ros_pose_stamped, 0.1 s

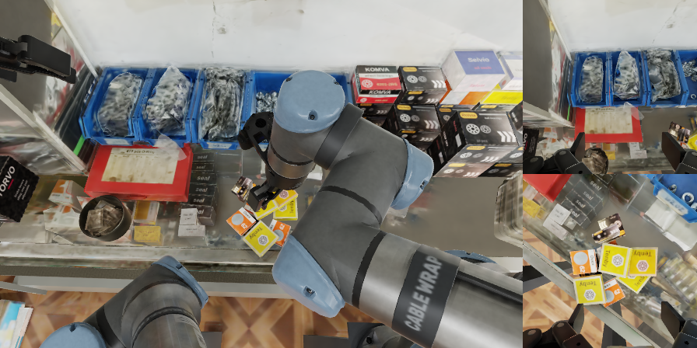R 313 -33 178, 7 7 -100, 64 -77 -1, 88. L 376 321 432, 48 -3 -87, -4 -100 1, 88. Camera 58 -10 734, 48 2 -88, 3 -100 -1
right_pose: {position: {x: 0.3128, y: -0.0332, z: 0.1778}, orientation: {x: -0.940, y: -0.338, z: -0.045, w: 0.021}}
right_gripper: {position: 0.0876}
left_pose: {position: {x: 0.3762, y: 0.3213, z: 0.4323}, orientation: {x: 0.968, y: -0.017, z: 0.250, w: 0.010}}
left_gripper: {position: 0.0876}

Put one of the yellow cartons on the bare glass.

right_pose: {position: {x: 0.2597, y: 0.0031, z: 0.1263}, orientation: {x: -0.913, y: -0.407, z: -0.006, w: 0.006}}
